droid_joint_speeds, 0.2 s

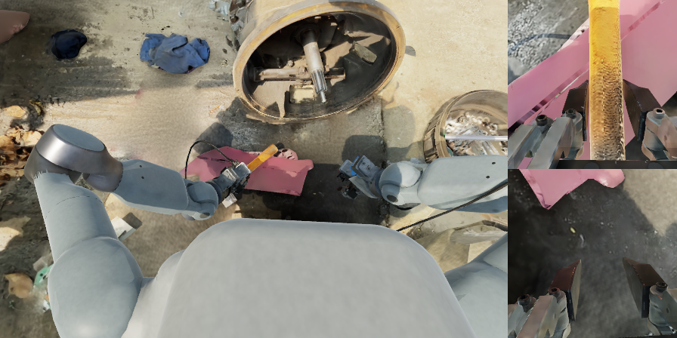R joints 22 37 -118 106 74 -14 10, 305 -236 121, 15 22 -96, 82 -57 0, 38. L joints 7 -54 102 -93 -73 -4 -34, 345 74 49, 46 -36 -81, -72 -69 -10, 29. Camera 95 33 1187, 22 1 -97, 5 -100 0

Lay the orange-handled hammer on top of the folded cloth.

[0.00, 0.00, 0.00, 0.00, 0.00, 0.00, 0.00, 0.62, 0.01, -0.01, 0.00, 0.01, 0.00, -0.01, 0.00, 1.00]
